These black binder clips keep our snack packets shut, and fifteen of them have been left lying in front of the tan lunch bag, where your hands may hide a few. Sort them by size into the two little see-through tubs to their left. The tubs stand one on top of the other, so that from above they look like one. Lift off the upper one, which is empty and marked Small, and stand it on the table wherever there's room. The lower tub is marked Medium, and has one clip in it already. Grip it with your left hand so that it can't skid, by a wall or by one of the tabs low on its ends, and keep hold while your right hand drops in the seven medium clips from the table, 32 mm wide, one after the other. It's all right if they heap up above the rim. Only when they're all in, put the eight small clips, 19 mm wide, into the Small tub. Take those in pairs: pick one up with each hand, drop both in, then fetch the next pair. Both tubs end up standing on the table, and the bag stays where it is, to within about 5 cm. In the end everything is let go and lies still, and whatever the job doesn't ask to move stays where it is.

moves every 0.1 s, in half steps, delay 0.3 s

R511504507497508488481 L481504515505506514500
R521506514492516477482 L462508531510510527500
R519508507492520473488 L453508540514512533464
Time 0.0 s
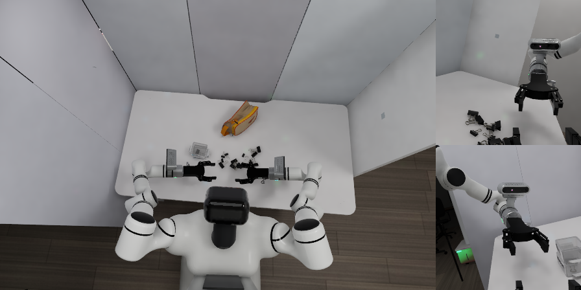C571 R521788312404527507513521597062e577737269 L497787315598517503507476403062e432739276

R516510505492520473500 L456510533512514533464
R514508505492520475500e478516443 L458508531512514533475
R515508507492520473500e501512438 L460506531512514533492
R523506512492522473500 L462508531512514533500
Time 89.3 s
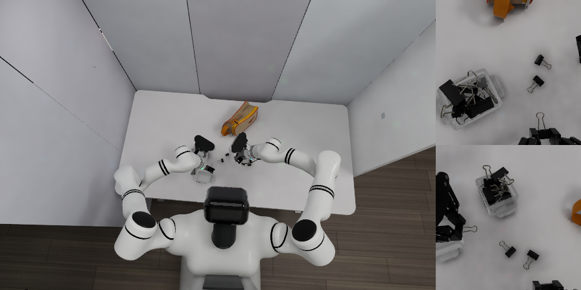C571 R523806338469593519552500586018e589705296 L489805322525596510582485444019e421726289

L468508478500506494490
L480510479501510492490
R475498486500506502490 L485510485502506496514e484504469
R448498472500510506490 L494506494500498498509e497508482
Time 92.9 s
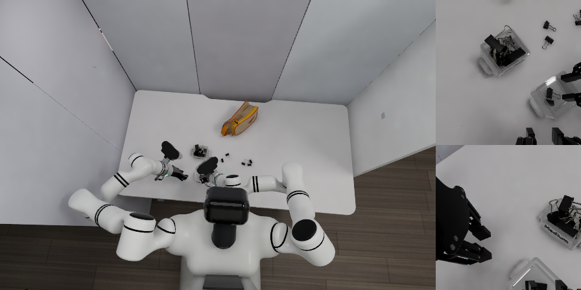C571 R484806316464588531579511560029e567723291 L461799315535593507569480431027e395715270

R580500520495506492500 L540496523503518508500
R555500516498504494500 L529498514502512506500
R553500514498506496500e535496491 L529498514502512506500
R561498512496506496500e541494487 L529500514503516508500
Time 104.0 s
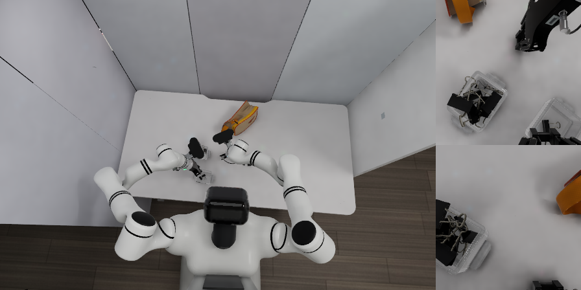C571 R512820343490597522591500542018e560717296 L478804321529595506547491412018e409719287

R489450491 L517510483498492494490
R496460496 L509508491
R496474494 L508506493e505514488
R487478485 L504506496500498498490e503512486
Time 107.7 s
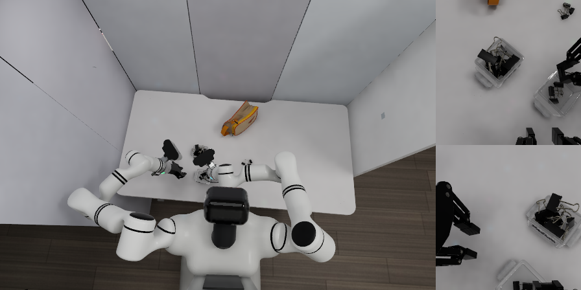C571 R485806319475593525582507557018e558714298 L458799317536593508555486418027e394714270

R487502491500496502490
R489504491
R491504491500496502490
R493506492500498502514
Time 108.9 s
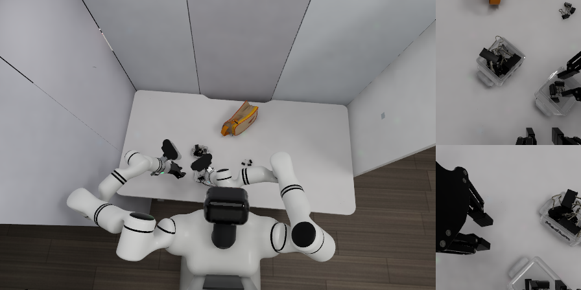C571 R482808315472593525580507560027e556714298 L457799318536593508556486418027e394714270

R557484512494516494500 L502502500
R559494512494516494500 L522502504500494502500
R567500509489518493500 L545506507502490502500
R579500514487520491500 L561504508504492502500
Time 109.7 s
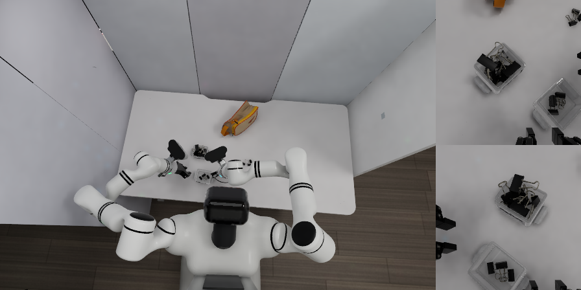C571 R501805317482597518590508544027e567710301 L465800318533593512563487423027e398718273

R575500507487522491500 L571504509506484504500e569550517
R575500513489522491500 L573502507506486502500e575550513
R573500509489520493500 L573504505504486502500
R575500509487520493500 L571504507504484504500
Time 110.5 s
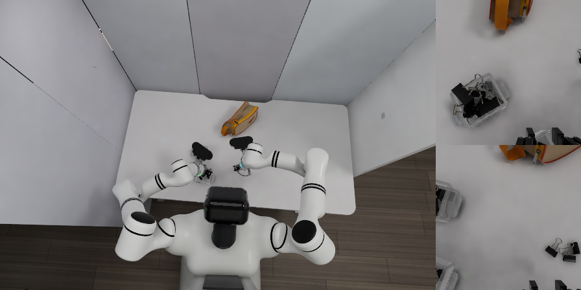C571 R530805321496600505599503515027e581707299 L489803322523594525581496441027e422733279

R534500505496508496500 L554502502504492502500
R528500504496506496500 L544502503504494502500e536490529
R518500501 L528502502e519482535
R508500499 L523496508502498500500
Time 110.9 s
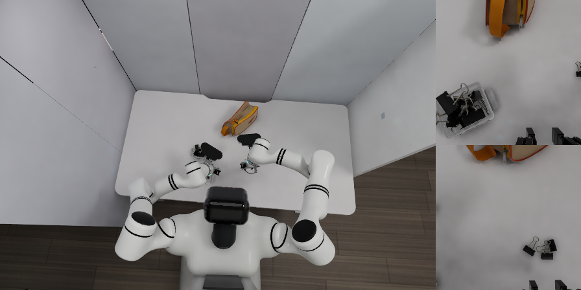C571 R537805322499600501600501509027e584707297 L497803323520594529585498447027e432735282

L517500507
L520500503502498500500e516484527
L518500503502498502500e512478531
L514498505
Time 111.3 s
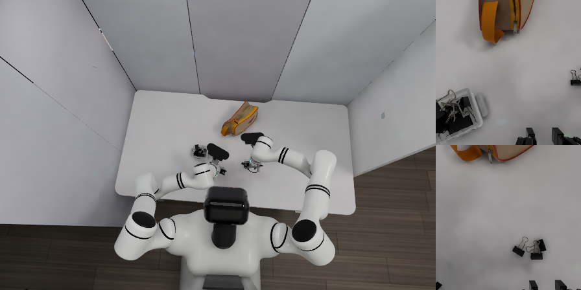C571 R541805322500600500600500507027e585707297 L503804324518594530587499450027e437734286

L512500505502498500500
L514502499
L512502501500498500500e512480525
L510500501e508480525
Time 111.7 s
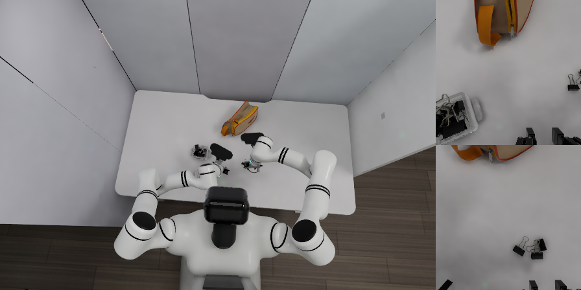C571 R541805322500600500600500507027e585707297 L506804324517593531587500452027e440731290

L503496508
L500500504
hold
hold
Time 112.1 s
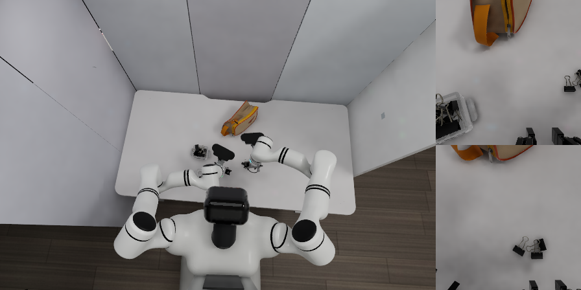C571 R541805322500600500600500507027e585707297 L507804324517593531588500453027e441729293

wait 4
R501520514
R500542528
R496548522
R491542513 Le499486516
R494534506 Le499482518
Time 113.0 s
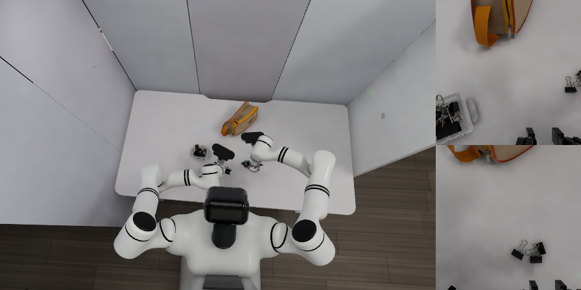C571 R541808324501600500600499507027e584708297 L507804324517593531588500453027e441729293

R496530502 L496498504
R496524498 L496500502
R498520496
R498514498 L502502500
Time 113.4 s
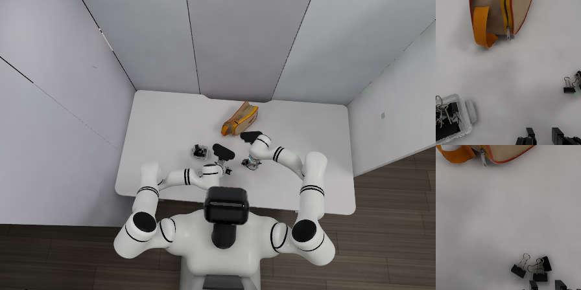C571 R541816328500600500600500507027e579712297 L508804324517593532588500452027e441727295

R500512498 L510502497e511484517
R500508498500500500473 L520502497e519482519
R500504498500500500473 L522500500
R500502498500500500483 L522502500
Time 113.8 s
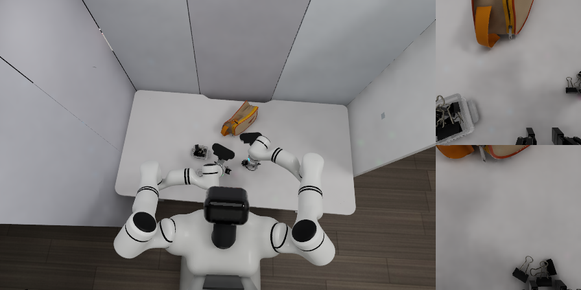C571 R541819328500600500600500507027e578713296 L508804324517593531588500453027e441727295

R500502498500500500483 L528502494
R506478498500500500483 L532502496
R512454497 L532502496e529484512
R540448501 L528502496e525480516
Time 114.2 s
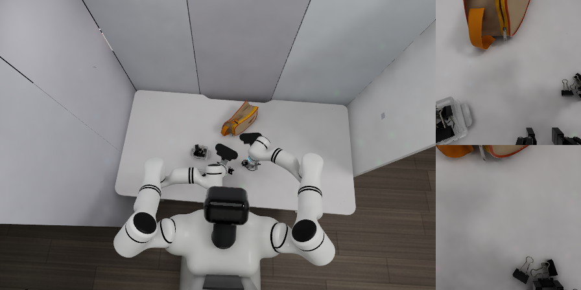C571 R541819327500600500600500507018e578713296 L511805324516593532588501453027e445725297

R562456501e559482484 L522500498
R572464499e561488477 L518502499
R576474494 L520502495
R576478494 L522502494
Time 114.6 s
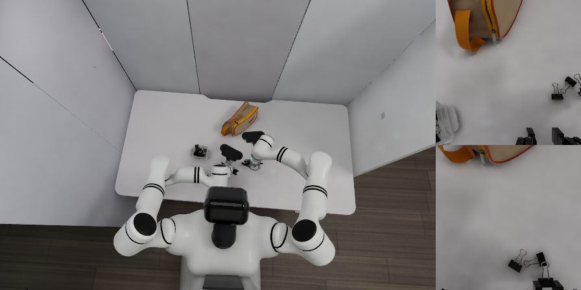C571 R544811327499600500600501508018e584710296 L516806324517593532588500453027e450723298

R576480494 L522500496e523480512
R546488499 L516500497e517476517
R540490499 L512498501
R538488497 L508500503
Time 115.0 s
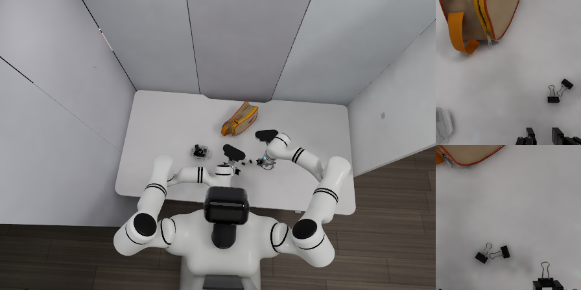C571 R558806326500600500600500508018e595707291 L519806324516593531588500453027e452723299

R546488497 L512500499
R536490497 L514500497e517482509
R522494500 L510500497e515478513
R510496501 L512500501
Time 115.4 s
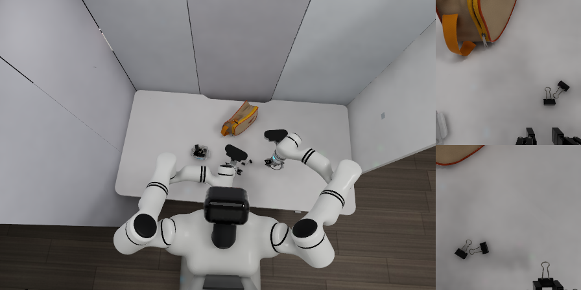C571 R566804325500600500600500507018e601704288 L521806324516593532588501453027e455720300

L514500503
L518502497
L520502495
L514500497e519480509
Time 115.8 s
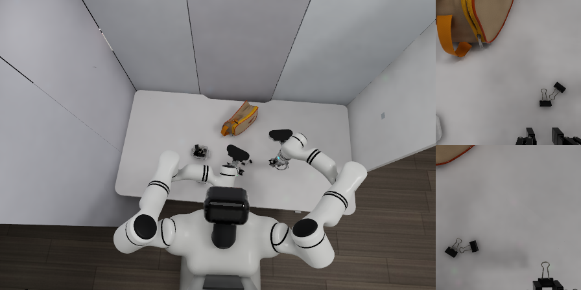C571 R570803325501600500600499507018e603703287 L522807324516593532588500453027e457718302

L514500497e519476511
L512498503
L506498504
L508500497
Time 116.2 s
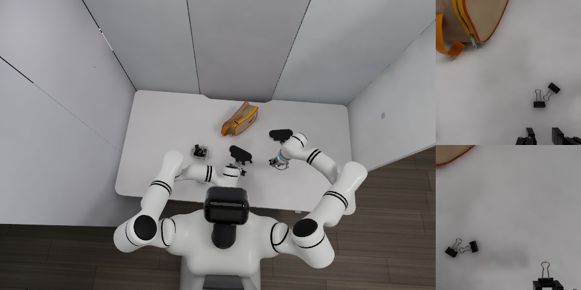C571 R570803325500600500600500507018e603703286 L525807323517594531588500453027e460716302

L512502495
L510500497e516484505
L508500497e512484505
L502496504
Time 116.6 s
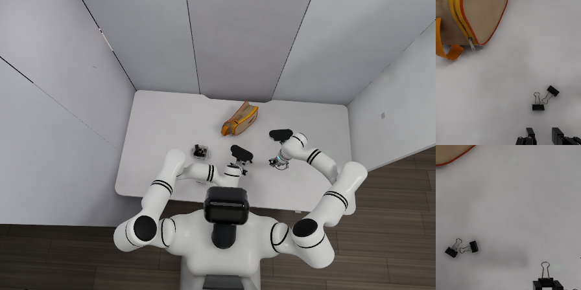C571 R570803325500600500600500507018e603703286 L526807324517593532588500453027e462715302

hold
hold
hold
hold
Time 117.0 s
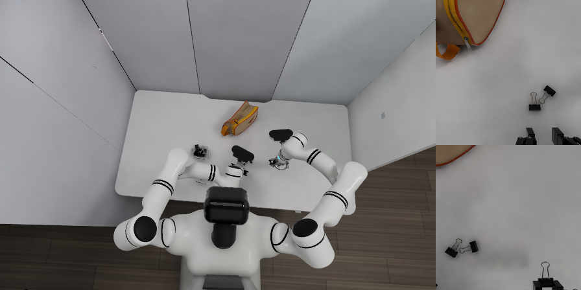C571 R570803325500600500600500507018e603703286 L527807323517593531588500453027e463713303

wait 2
L513514519
L525528538
L527534534
L523534518
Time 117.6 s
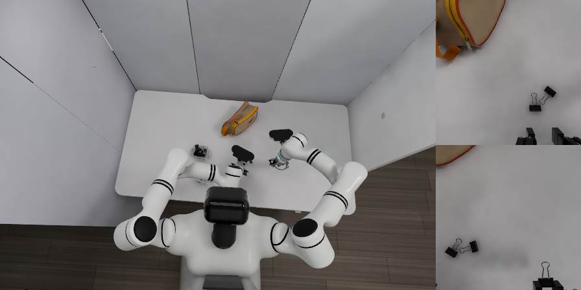C571 R570803325500600500600500507018e603703286 L528808324517593532588500452027e464713303

L517530509
L513526507e527498488
L510522501e523496492
L508514501
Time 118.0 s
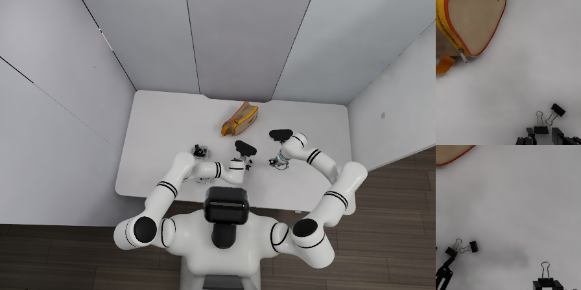C571 R570803325500600500600500507018e603703286 L531814331517593532588501453027e469714300

R489500493500502502490 L506512500
R481500485500502504490 L502512500
R474502480501502508490 L502508498500500500473
R470502478503504508490 L502504496500500500473
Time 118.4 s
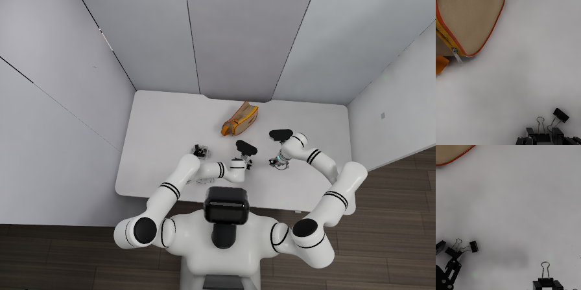C571 R570803324500600500600500506018e604703286 L533818333517593532588500453027e472714298

R470502474503504508490 L502502496500500500483
R468500474501502510490 L502502496500500500483
R470502474501504510490 L494476494500500500483e491476521
R468502474503506510490 L485450491e477462536
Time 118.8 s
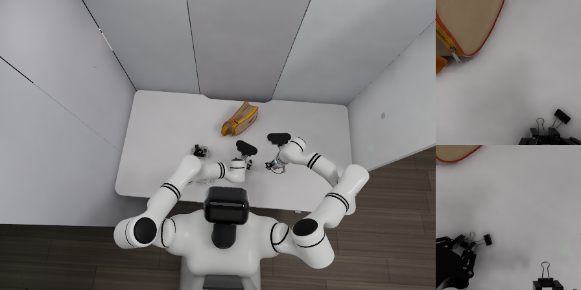C571 R564803320495600501600505504018e605704284 L533819333517593532588500453018e473714298

R472502478503504508490 L464440499
R479502482501502508490 L444448502
R481502483500502506490 L440460498
R487500489 L458474505
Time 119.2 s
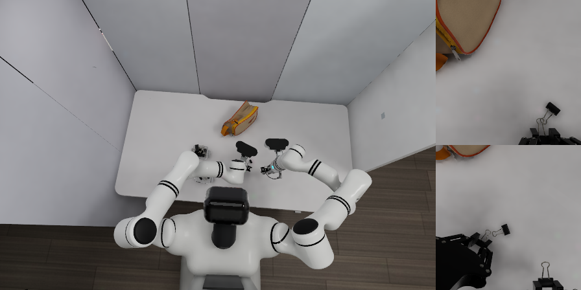C571 R557803315488599503599512502018e607706280 L532813330518593531588499452018e470711302

R481500487500502506490 L481490509
R474502480501502508490e502520478 L492498507
R481502483500502506490e501520482 L496500502
R485504483500502504490 L496500502
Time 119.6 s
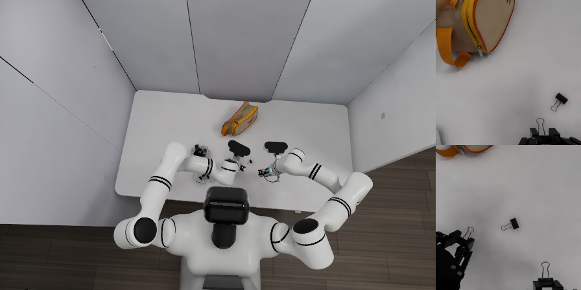C571 R553803312484599503599516501018e608707278 L524806329517593532588500452018e462706307

R483502487500502504490 L496500502e496510496
R483502489 L496500504e496510496
R487502491500502504490
R489502491
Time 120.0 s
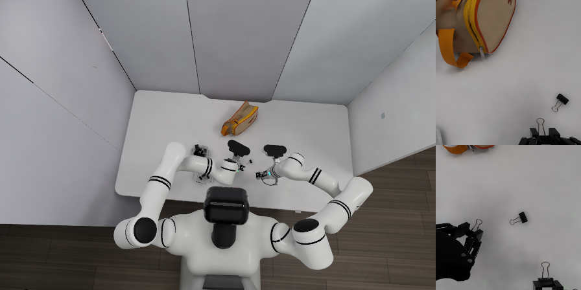C571 R550803309480598504598520500018e609710275 L523806329517593532588500453018e461706307

R489502491
R491500493
R491500493500500502490
R491502493
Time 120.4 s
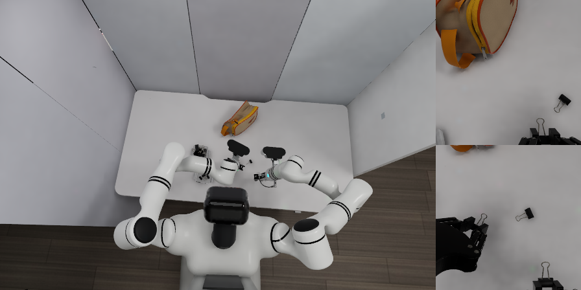C571 R547803307478597505597522498018e609711274 L523806329517593532588500453018e461707307

R491502493
R494502494
hold
hold
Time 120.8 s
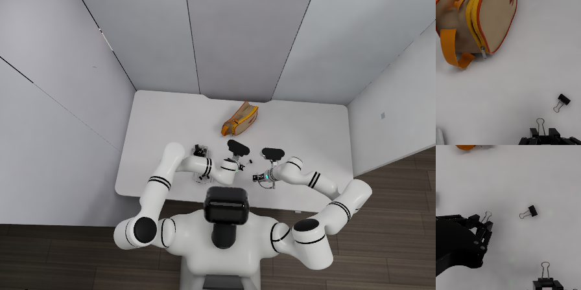C571 R546803306477597505597523498018e609711273 L523806329517593532588500453018e461707307

hold
L471500490496502498490
L444500480492502495490
L431500485492500495490
L429496489493500492490e400512497
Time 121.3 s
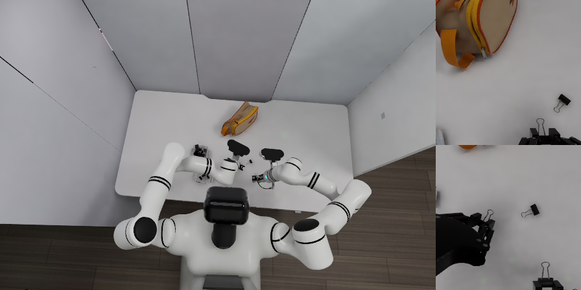C571 R545803306477597505597523499018e609712273 L523806328518593531588499452018e459707307

L429496483491502491490e391516488
L418502482489500491490
L449500492494498494490
L449500490494498494490
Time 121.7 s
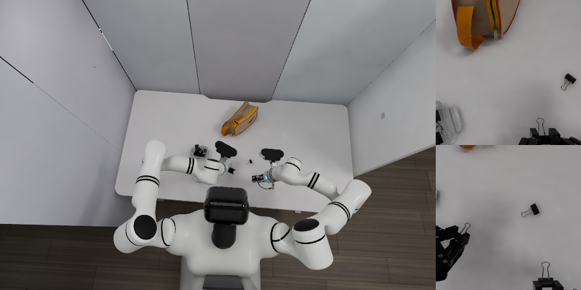C571 R545803306477597505597523498018e608712273 L511805323523594525586492450018e443708308

L444496478489502491490
L420500480487502493490e403492463
L449498492494500496490e438502470
L451502484492496495490
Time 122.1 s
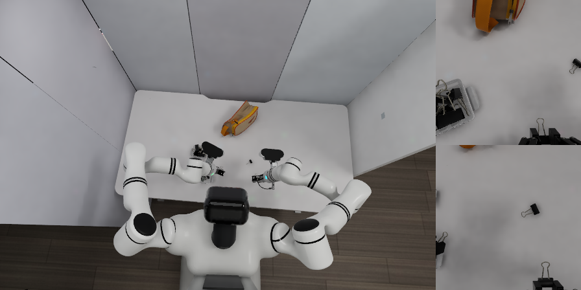C571 R545803306477597505597523498018e608712273 L500805320529594519585484449018e428708305

L444500476491502491490
L433502483492498495490
R470500502 L451504490494498496490
R442502504 L473506492496500496490e472502476
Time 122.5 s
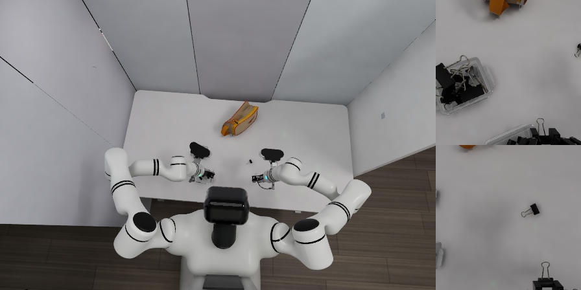C571 R545803306477597505597523498018e608712274 L490805316533593513583478448018e414706300

R424500506 L475510494e478508476
R424500506 L483510493496496498514
R422500506e442536524 L494506496498498498510
R420500504e437536523 L498502500500500500508
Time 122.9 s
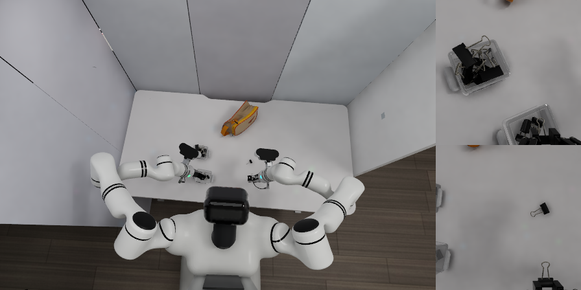C571 R538804306477597505597523497018e604715277 L481806314536593510582474449018e406703295

R446500500
R446500502
R440502506
R418498504
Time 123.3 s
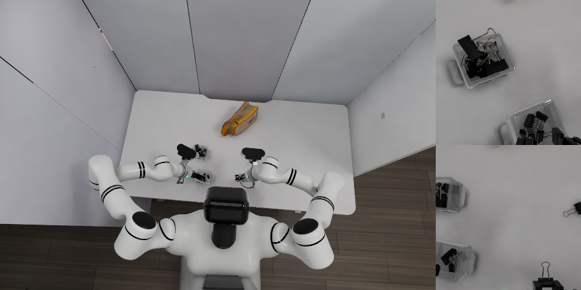C571 R525804307477597505597523498018e592721282 L480807314536593509582473450027e405704293

R448498500
R448500500e456514507 L484488501
R438502505 L468476502e473480484
R416498502 L460470505e466472478
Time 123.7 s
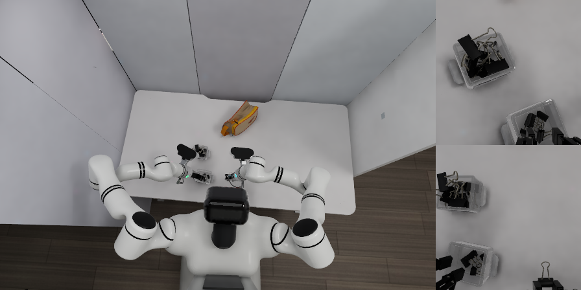C571 R513804308477597505597523498018e582723286 L480807314536593509582473450027e404704293

R446498500 L470484500
R448498502 L464490501
R444500506 L458488501
R434496501 L454488503
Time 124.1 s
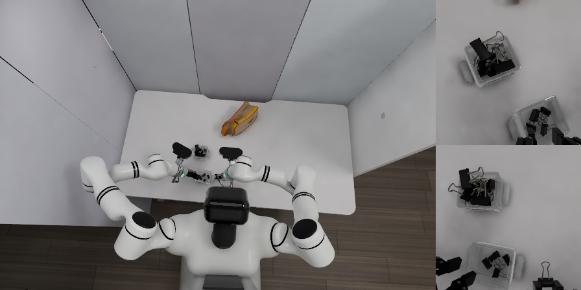C571 R502805308477597505597523498018e571725289 L474803314536593509582473449027e400700291

R446498500e461480521 L462490501
R464498501e478476522 L478492500
R474500504 L480494499
R478504506 L484494499
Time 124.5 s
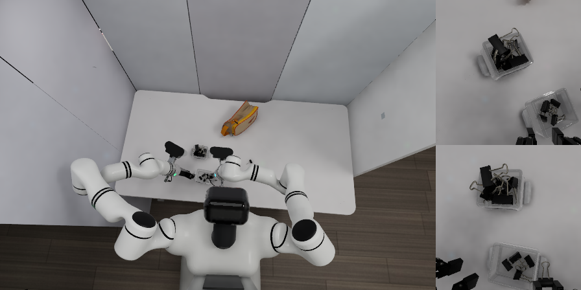C571 R492806309477597504597523498018e563724290 L467801315536593509582473449027e396695288

R476504500 L482496499
R476502502e487480515 L484498499
R482502503e489476519 L486498501
R484498507 L488498501
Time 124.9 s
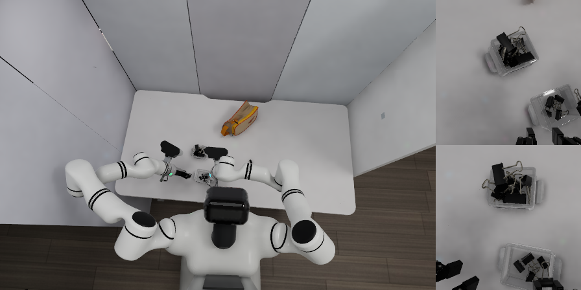C571 R487807309478597505597523498018e558721293 L463800315536593509582473449027e394692286

R488500505 L490498501e493504488
R486502499 L490498501e493504488
R488500499e495482512 L492500499
R492500501500500502514e497478516 L496500498
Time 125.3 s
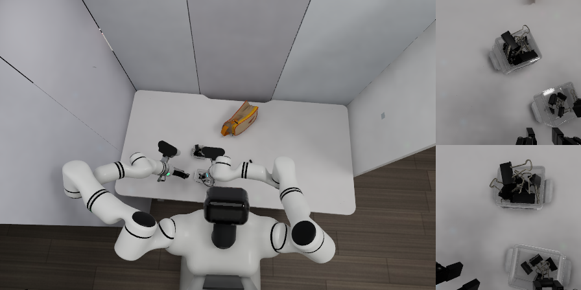C571 R485807309477597505597523498018e555719295 L461799315536593509582473449027e393691285

R496498506502500502510
R498500506500500502507
hold
hold
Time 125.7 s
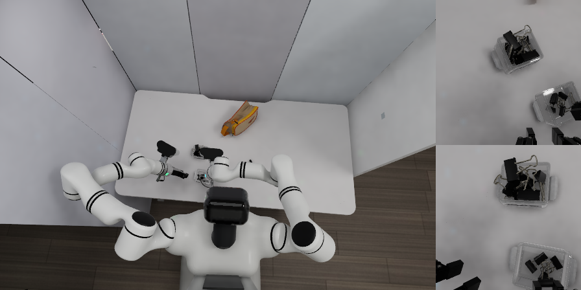C571 R483808309477597505597523498022e554717296 L460799315536593509582473449027e393692284

hold
hold
hold
R522488498 L529504506504506498505
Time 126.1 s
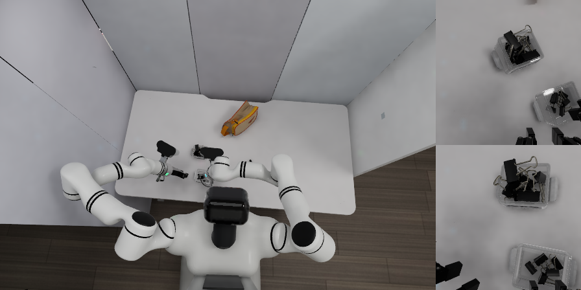C571 R483808309477597504597524498027e554716297 L460799315536593509582473449027e393692284

R546480497 L559508512508512497505
R552486502 L565508511508514497500
R558494504 L567508509510516497500
R566498499 L569512513512518497500
R572502503 L575510511514520497500
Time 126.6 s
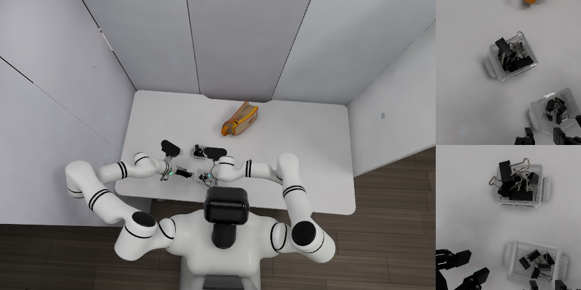C571 R487805308475597504597525499027e560716297 L466800316537592510580474446031e395695286

R572502503 L575510511514520497500e535552513
R572502501 L579510510514522497500e539552513
R570502501 L577512508512520495500
R570502501 L577510508514522495500
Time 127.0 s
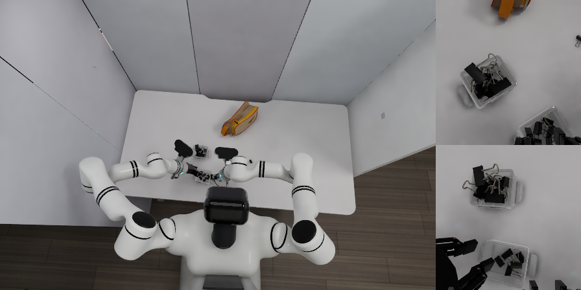C571 R499805308476597504597525499027e572715297 L478802320540591514573478435031e401702291

R572502499 L579510512516522495500
R570502499 L579508510514520495500
R570502499e558500466 L579508510514520497500
R572502497e557500460 L581508510516522497500e553536508
